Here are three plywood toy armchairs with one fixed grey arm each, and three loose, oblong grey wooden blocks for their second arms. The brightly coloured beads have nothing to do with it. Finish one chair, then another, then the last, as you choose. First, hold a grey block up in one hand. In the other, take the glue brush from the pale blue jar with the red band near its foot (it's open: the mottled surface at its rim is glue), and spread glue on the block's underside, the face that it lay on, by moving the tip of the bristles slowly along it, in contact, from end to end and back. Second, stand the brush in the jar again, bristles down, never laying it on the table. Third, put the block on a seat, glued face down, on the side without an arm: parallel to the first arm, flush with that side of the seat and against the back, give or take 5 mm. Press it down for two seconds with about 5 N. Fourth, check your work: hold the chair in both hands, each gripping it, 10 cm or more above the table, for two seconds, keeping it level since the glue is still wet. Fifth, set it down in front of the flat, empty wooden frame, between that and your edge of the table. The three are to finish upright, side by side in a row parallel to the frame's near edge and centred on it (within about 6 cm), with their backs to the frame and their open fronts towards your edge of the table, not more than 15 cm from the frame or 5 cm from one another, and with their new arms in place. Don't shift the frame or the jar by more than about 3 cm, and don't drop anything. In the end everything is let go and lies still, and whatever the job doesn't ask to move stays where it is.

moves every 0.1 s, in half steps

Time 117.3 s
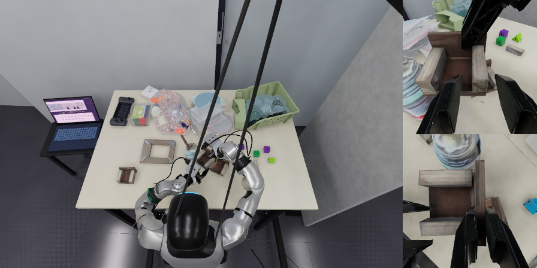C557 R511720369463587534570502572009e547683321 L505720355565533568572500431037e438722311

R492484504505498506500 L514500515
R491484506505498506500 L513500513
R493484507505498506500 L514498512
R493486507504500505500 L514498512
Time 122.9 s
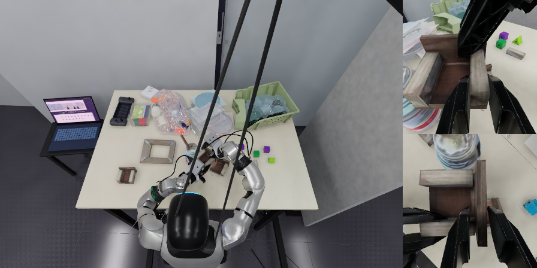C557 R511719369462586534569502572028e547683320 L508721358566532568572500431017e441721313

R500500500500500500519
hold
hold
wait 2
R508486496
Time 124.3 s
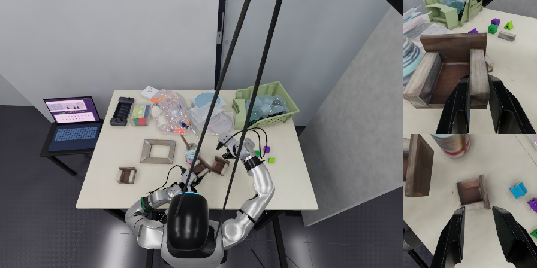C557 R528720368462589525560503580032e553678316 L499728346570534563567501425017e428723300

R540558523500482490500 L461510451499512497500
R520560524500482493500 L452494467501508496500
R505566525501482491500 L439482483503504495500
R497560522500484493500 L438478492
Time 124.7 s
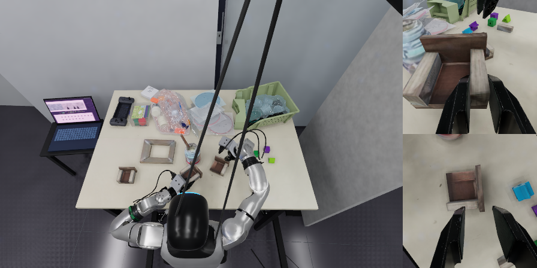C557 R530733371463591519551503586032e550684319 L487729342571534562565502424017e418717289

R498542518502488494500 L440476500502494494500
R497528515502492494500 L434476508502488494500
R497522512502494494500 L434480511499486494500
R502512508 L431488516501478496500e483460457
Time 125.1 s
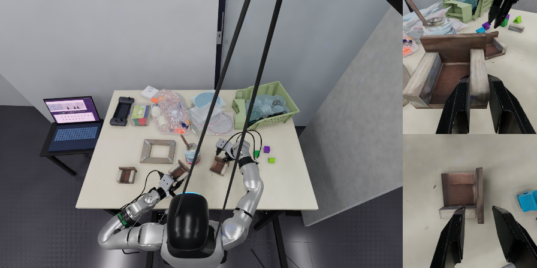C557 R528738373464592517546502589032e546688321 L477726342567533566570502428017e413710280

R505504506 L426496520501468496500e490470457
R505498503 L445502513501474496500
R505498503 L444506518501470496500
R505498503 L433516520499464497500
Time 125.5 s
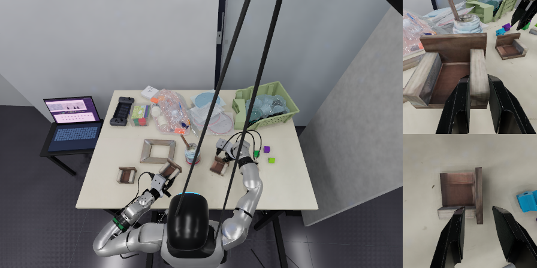C557 R528739374464592517546502589032e546689322 L465726346554531578582500443017e412707274

R505498503 L448518513498472499500
R505498503 L445518513500472500500
R503498502 L437524515498464499500
R503498502 L423534517497456501500
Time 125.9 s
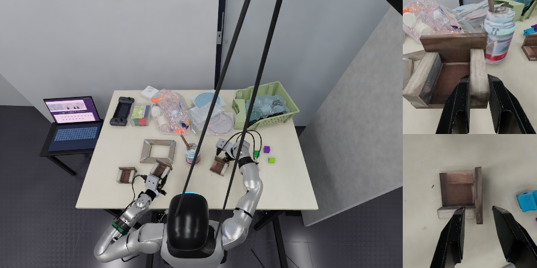C557 R528739374464592517546502589032e546689322 L454729349537530588592500462017e414709270

R503498502 L429532515497460501500
R505498503 L446530509496470499500
R505498503 L456528504496476499500
R505498503 L463526501496480499500
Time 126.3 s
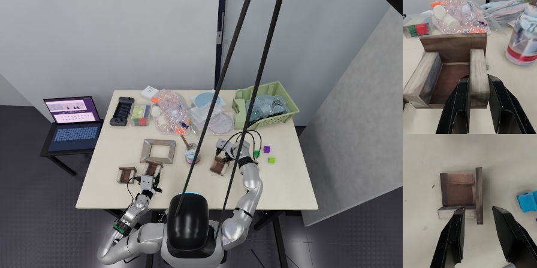C557 R528739374464592516545502589032e546689322 L445732352519529594598500480017e415713268

R505498503 L467522502496482499500
R505498503 L473520501496486499500
R503498502 L478518500496488499500
R501498503 L483518496496492499500
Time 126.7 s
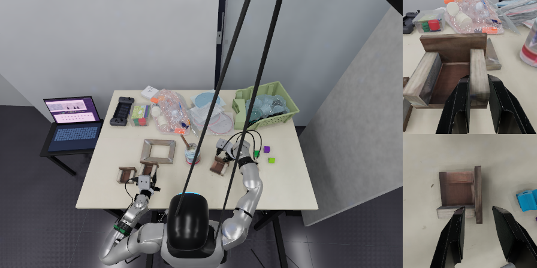C557 R529739374465592517546501589032e546689322 L441734353512529595599499488017e416714268

R501496503 L485516497496492499500
R503496502 L485516497496492499500
R501496503 L482518498494490501500
R501496503 L486516495494492501500
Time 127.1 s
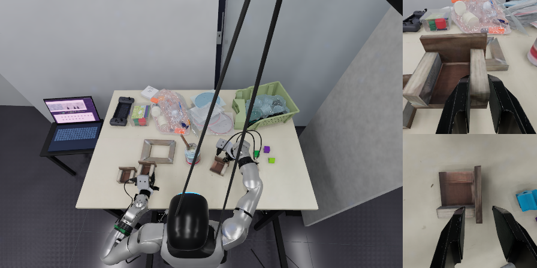C557 R529739374465592517546501589032e546689322 L438735353506529595600499494017e416715268

L492516494494496501500
L497514493
L499514494
L499512494
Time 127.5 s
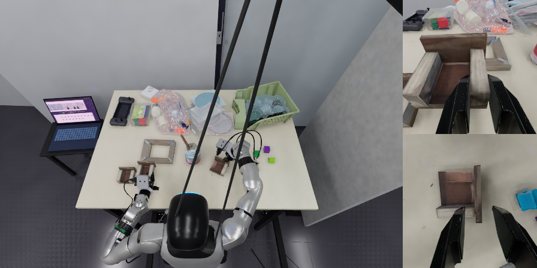C557 R529739374465592517546501589032e546689322 L437735354505530595600500495017e416715268

L499512494
L500512493
L500512493
L500512493
L500512493
L500512493
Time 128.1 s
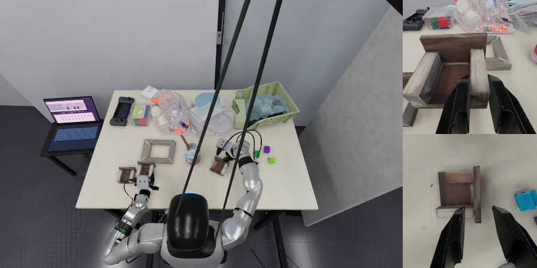C557 R529739374465592517546501589032e546688322 L437735353505530595600500495017e416715268

L499510494
L501506496
hold
hold
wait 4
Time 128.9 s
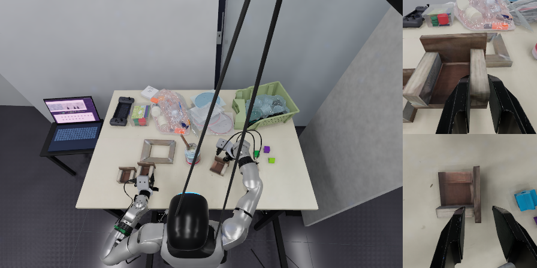C557 R529739374465592517546501589032e546688322 L437736353505532595600500495017e416715267

hold
R500508500 L500508500500500500490
R499514502 L500516500
R496530502 L499536502
R494542501 L499548502
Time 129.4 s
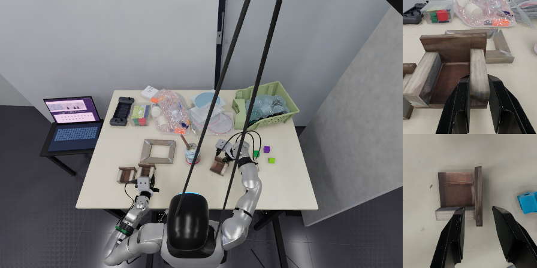C557 R528741374465592516545501589032e545690322 L437741353504532595600499496017e418717267

R496548502 L500556500
R495548504 L500558500
R497536505 L502546501
R498526503 L502536501
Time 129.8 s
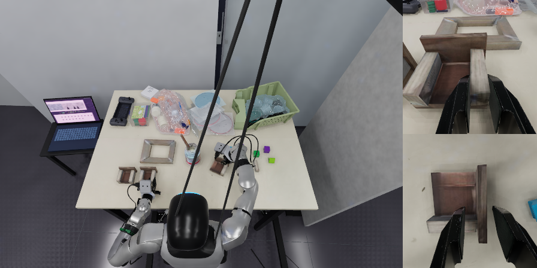C557 R527748374465592516545502589032e543694323 L437749353504532595600499496017e421722267

R502514501 L502522501
R500510500 L502514501
R500506500499500502468 L504508501503500499514
R501506498499500502468 L503506499501500498514
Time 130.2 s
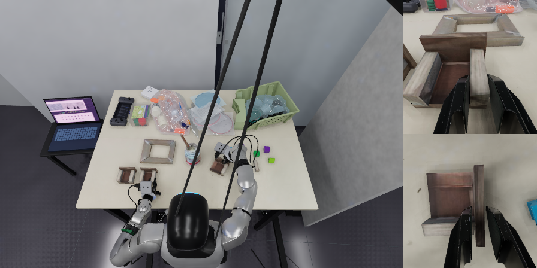C557 R527749375465592517545501589017e542695323 L437752353504531595600500496019e422723267

R501504498499500502483 L503504499500500500510
R501504496500500500492
R501506496500500500492
R498506496499500502492 L503504499
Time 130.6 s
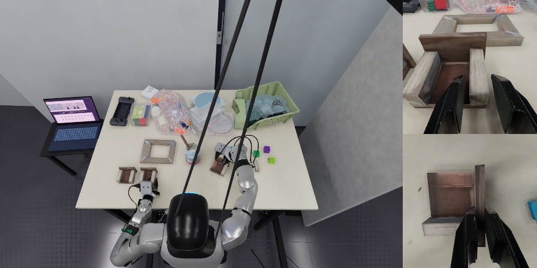C557 R527749375465592517545501589009e543695323 L437752353504530595600500496029e422723267

R499500497 L505490493
R499494494499498502492 L503476488
R498488489499488502492 L505448489498502496508
R500482486500482500492 L507428497500502493508
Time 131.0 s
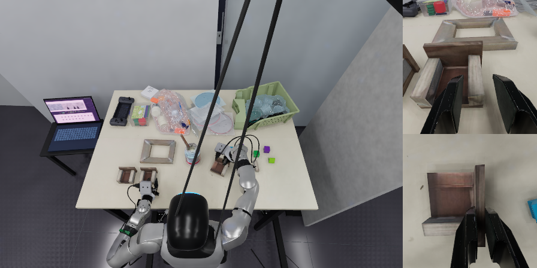C557 R528748374464592516542501591009e544694322 L437746351505531595600501494035e420720266

R498486489500484500492 L507444500500502493505
R497494483500480500492 L515448513498502492500
R496496481500476500492 L520444528497502491500
R497498479500474500492 L525444531497504491500
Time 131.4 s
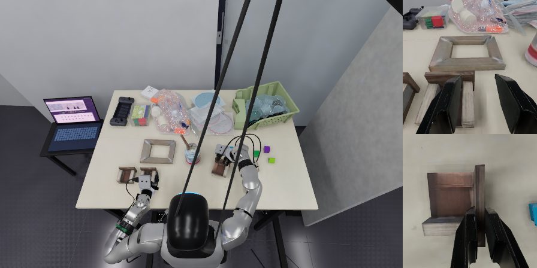C557 R528746371463592512530500595009e546693321 L441735355509529595600497492037e417716270

R499502477498472499492 L532454531496504488500
R499502477499472502492 L540458534496504488500
R500504476499472502492 L543460537495504489500
R499506477499474502492 L552474531492506490500
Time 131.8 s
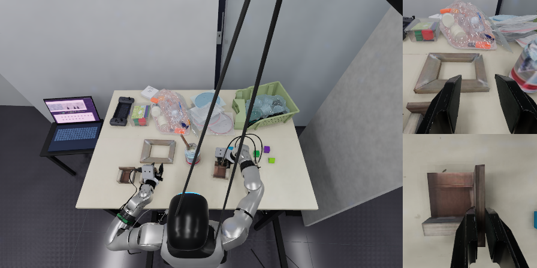C557 R527746369461592506516500599009e548693320 L447725361513527595599491489037e416716280

R499508480499476502492 L557480529492506490500
R499508480497478501492 L559484531492504490500
R503510485498484499492 L562488530490504490500
R503514488500488500492 L565490530490506490500
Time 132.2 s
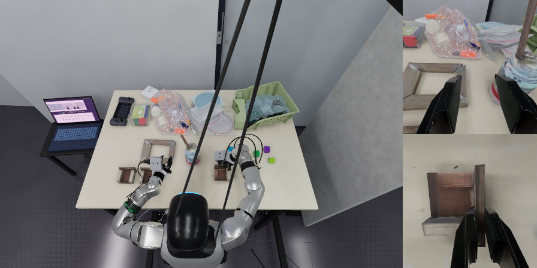C557 R527747366461592500501500600009e548693320 L460718368519527594597484485037e421718294

R502516489499492502492 L566492528491506492500
R502514494 L567492526493506493500
R502512497 L570490529493504493500
R498512496 L561492525495504494500
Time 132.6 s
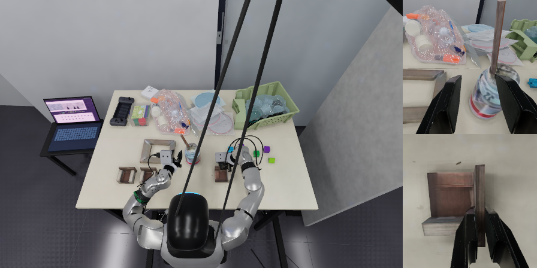C557 R527749365461592499498500600009e549694320 L472715373524527593596478481037e428719305

R498508496499500502519 L547498520495504494500
R499506497500500500519 L536498518495502497500
R502492497500500500513 L524496511
R505478496 L511498505
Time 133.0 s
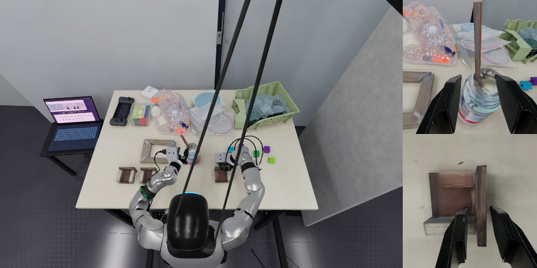C557 R528748364461592499498500600026e549694320 L478715376526529592595476481037e433719310

R513456499501506503514 L503498502
R516444499501508506514 L503496502
R520454499505516511507 L504496501
R520468499507522515500 L504496501
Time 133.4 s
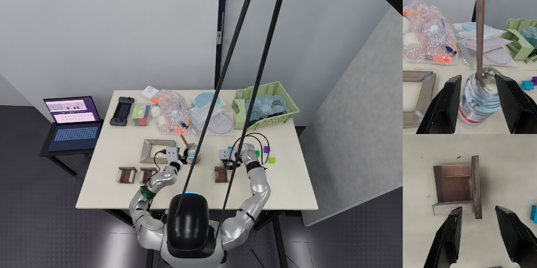C557 R532741365461592503503498600039e553690317 L477715376525529592595476482037e433719310

R522486500510530517500 L504496501
R523500501511534520500 L506496502
R523506501513536521500 L506496502
R524504504515536520500 L506496502
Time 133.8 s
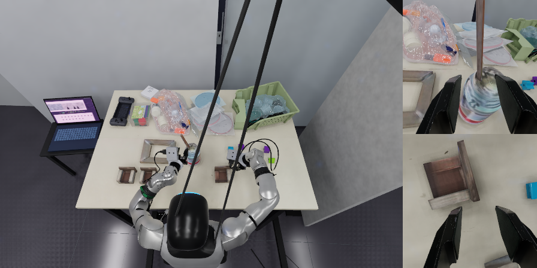C557 R539740364455587519525492596039e560689310 L477715376525529592595476482037e433719310

R524502504515538520500 L506494502
R524502504517538521500 L506494502
R525502505517538521500 L504496501
R527500506517538521500
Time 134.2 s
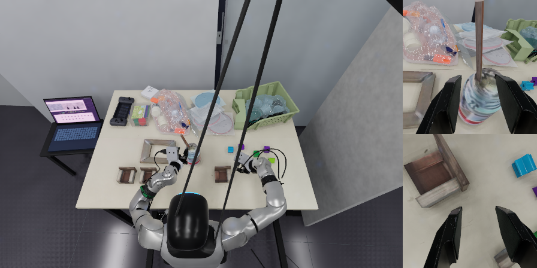C557 R546742364454581537548487587039e566690303 L478715376525529592595476482037e433719310

R529498508517538521500 L503498499
R529498508517538521500 L503498499
R530498509517538521500 L504498501
R532498507518540520500 L503498499
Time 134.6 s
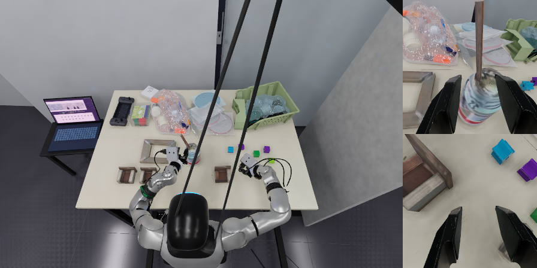C557 R551744364456573552565486574039e568690298 L478715376525529592595476482037e433719310

R534498506520540521500 L503498499
R534498506520540521500 L503498499
R535496509520540521500 L503498499
R539496510518540520500 L503498499
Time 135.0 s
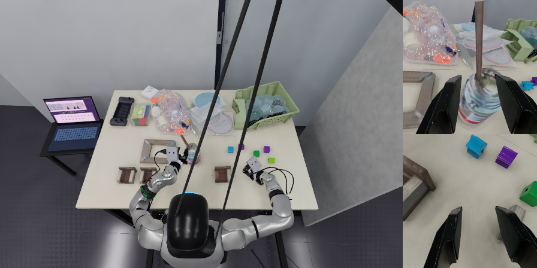C557 R557745365463563569582487556039e570692294 L478715376525529592595476482037e433719310

R542496507518542520500 L503498499
R544496506516542518500
R543496505518540517500
R538498504516536516500
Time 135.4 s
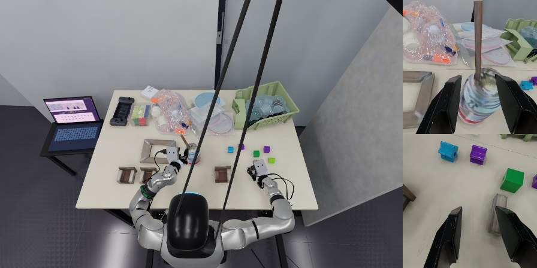C557 R564746365477552582595493532039e571694291 L478714376526529592595476481037e433719310

R529498503513528513500
R525498502509524511500
R523500501508522510500
R523504499506520509500
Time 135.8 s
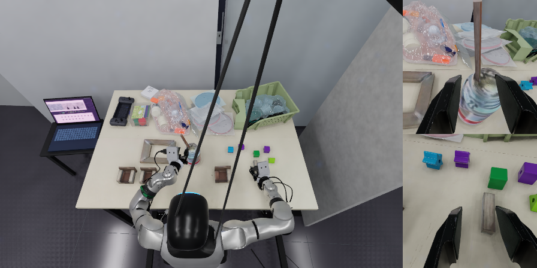C557 R568746366485546588598497519039e571696290 L478714376526529592595476481037e433719310

R521504497506520509500
R523502499507518507500e502516487
R523502499507518507500e502516487
R516496501505512503500
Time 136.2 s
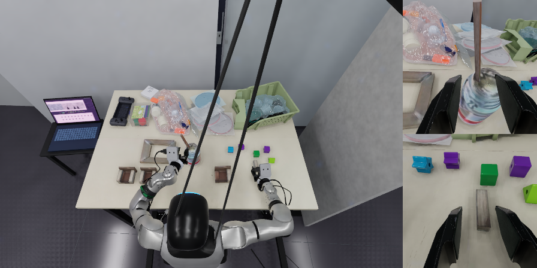C557 R570747366491542590600501509039e571698289 L478714376526529592595476481037e433719310

R512494501502506501500
R508500496
R506500495
R508500496
R508500496
R508500496
R508500496
R508500496
R508500496
R508500496
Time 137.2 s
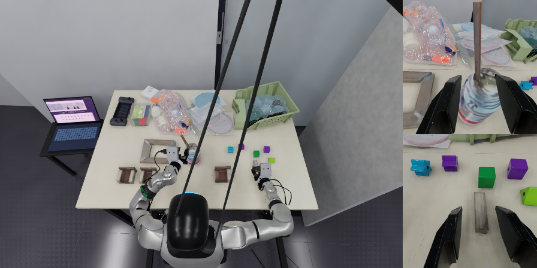C557 R571747366492542591600501508039e571698289 L478714376526529592595476481037e433719310

R508500496
R507502497
R504502498
hold
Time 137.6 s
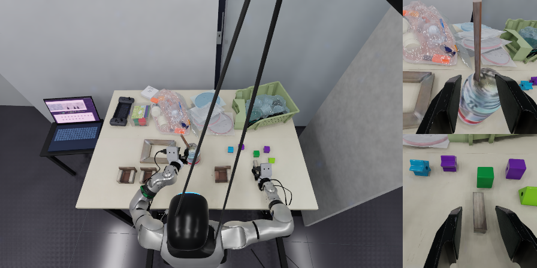C557 R571747366492542591600501508039e571698289 L478714376526529592595476481037e433719311

hold
R502510501 L502502508
R501518506 L504504515
R501532516 L509508533
R501542523 L509514547500498500500
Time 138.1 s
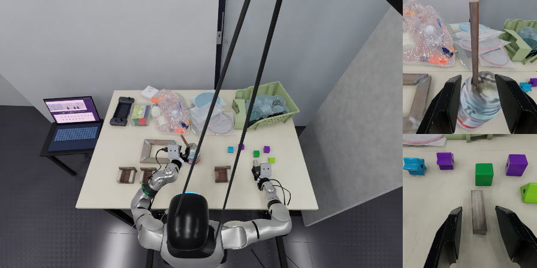C557 R572750368493541591600503506039e570702290 L480715379527529592595475480037e435718312

R502538518 L510516556
R507530512499502497500 L508520556497496501500
R504516505 L506516545
R499508504 L502512533
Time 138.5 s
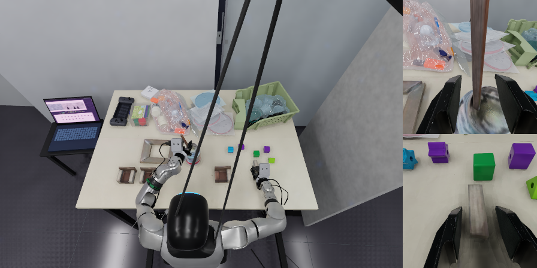C557 R573755370495542591600502504039e568707293 L482718388526531592595473482037e439717316

R498500503501498498460 L499506516502498501462
R496500502501496498460 L498502506502498501462
R494500501501496498476 L501498503502500501478
R494500501500498500484 L500500500502500501493
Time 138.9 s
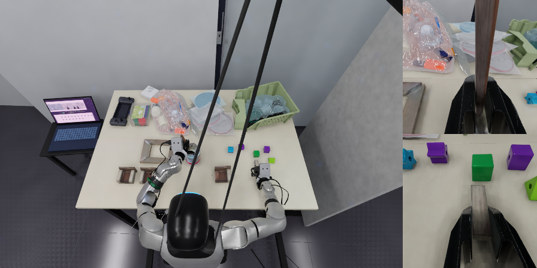C557 R573755370495542591600501505017e568707293 L482718389526530592595473482007e440716316

R492502502500498500484 L500500500502500501493
R494502501500498500484 L500498500502500501493
R495486504 L498488499
R494472505502500501490 L497478498
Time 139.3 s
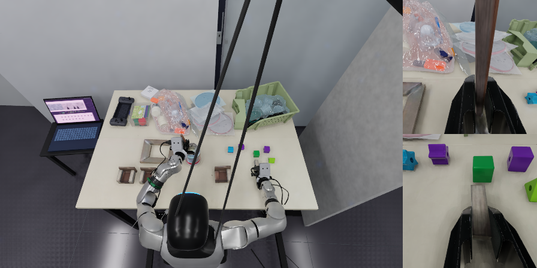C557 R573754370494542591600501506017e568706293 L482718389525531592595474483007e440716317

R490448515506504509490 L491450496
R488430525509508516490 L485426494
R485418543514516526490 L484410492
R481422552517520531490 L487406491
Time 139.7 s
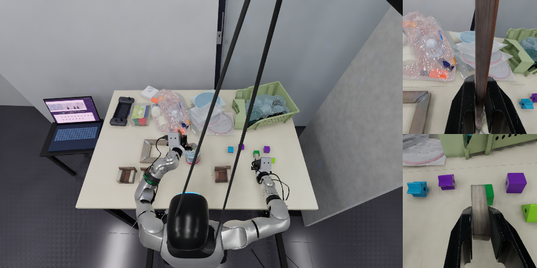C557 R571742375496536593600510500017e569701293 L480704388525529592595474482007e439709319

R479426559520522535490 L491398492
R481426560520522535490 L491398496
R481426560518522537490e484522523 L489406498501502498493
R483426556518522537490e482528526 L491418499504504498493
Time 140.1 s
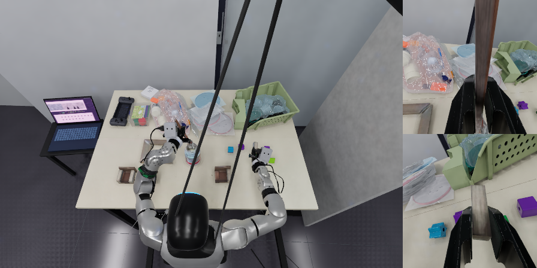C557 R567731385503526597594532488017e567702298 L479685388527527592595474480007e440698323

R486422553520520538490 L491434499512510493493e504476505
R488420550518520534490 L494446501518514491493e498496499
R481426545515516539490 L491454503525516488493
R478432539513514541490 L489458502530516489493
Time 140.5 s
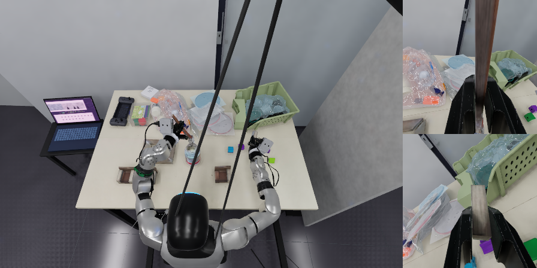C557 R565718394511518598583552481017e563705303 L479676387538516591590471468008e439697323

R477438533510510543490e471516531 L492458502533518486493
R474438531510508543490e469518532 L493458500536520486493
R476436525510506543490 L493460500536522486493
R476432520508506542490 L493460500536522486493
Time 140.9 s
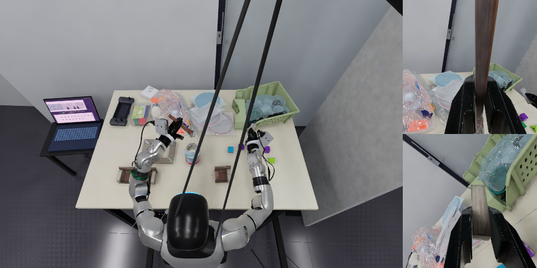C557 R561709399512517598565573479017e559707308 L479671387551494586582471450008e436701321

R466438518506500545490 L493460500539520485493
R460444516506496545490 L490462500537520484493
R458448512504494544490e469504527 L488462499537520484493
R457446510504492544490 L491464499536520486493
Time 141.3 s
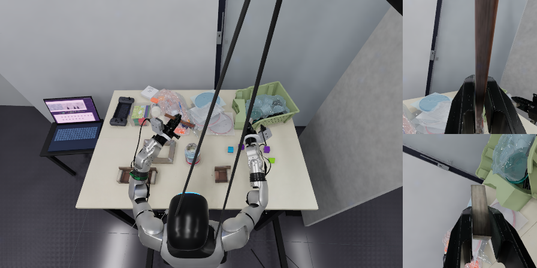C557 R556703401508519598545587480017e555706312 L478666387560474576572475435008e435704319

R457444507505490542490 L491466499536520486493
R454444503505486542490 L491468499536520486493
R446450502503482541490 L491472499535520488493
R445450499503480541490 L492470497535518488493
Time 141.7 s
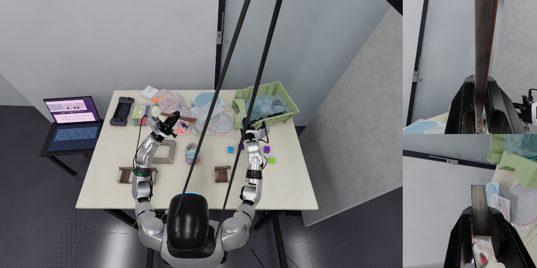C557 R549695402497519598518597482017e549707317 L477660387566452558559484420008e438705321

R443452495503478538490 L492476497526514491493
R441452491503476538490 L494484498519510494493
R437454489504474537490 L497490498511504498493
R436454488505472535490 L499494497507500500493
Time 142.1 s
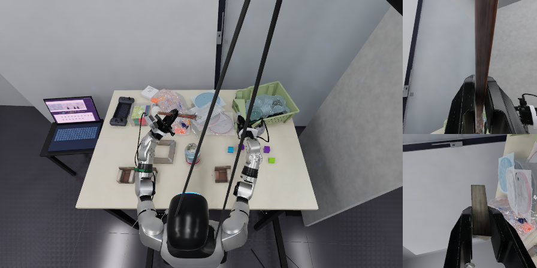C557 R540690401480517596494598482017e542707320 L476658387566444549554489416008e441703322

R436456483505472532490 L502494497
R433456481506470531490 L502494497
R431458477507468529490 L504496498
R429458476508468527490 L505496496
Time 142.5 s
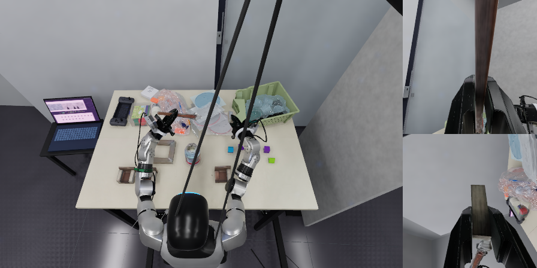C557 R530685398461510591475594479017e534706323 L475658387566443550554490416007e441703322

R433462474507468524490 L505494496
R436464476508470520490 L505494496
R449468479508476513490 L505494496
R452474482508480510490 L505494496
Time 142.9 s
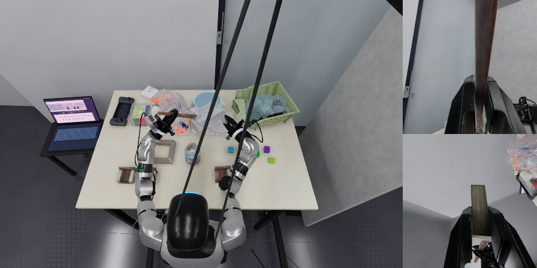C557 R523682395448502585464590476017e528704324 L475658387566443550554490417007e441703322

R454476483507482507490 L505494496
R458474483508484506490 L505494496
R466472486509486501490 L503496495
R465474488507488500490 L504498498
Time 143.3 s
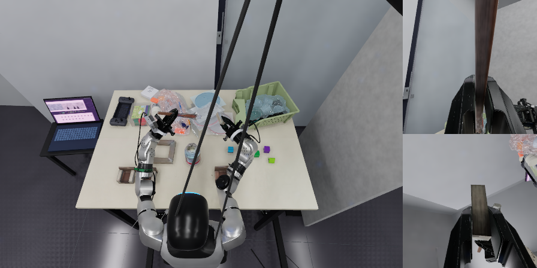C557 R519681393441496581458587474017e525703325 L476657387566443549554491416007e441703323

R466478489507490497490
R466478489507490497490
R466474489508490498490e478476504
R465474488508488498490e478474504
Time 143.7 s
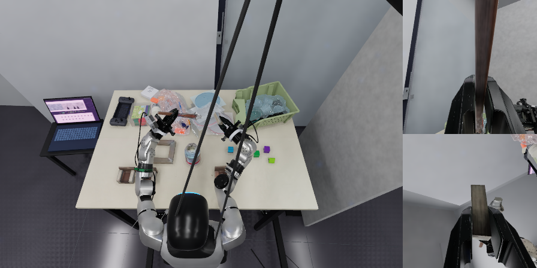C557 R516679392438492578455585472017e522701325 L476657387566443549554491416007e441703323

R471482492508492496490
R479488495506494492490
R477484494507496490490
R477482494507496490490
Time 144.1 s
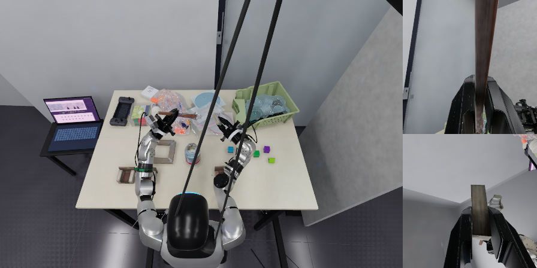C557 R516680391437492577454584472017e521700325 L476657387566443549554491416007e441703323

R480480494507496490490
R479480495506496492490
R479480495506496492490
R481478496507496490490
R479478495507496490490
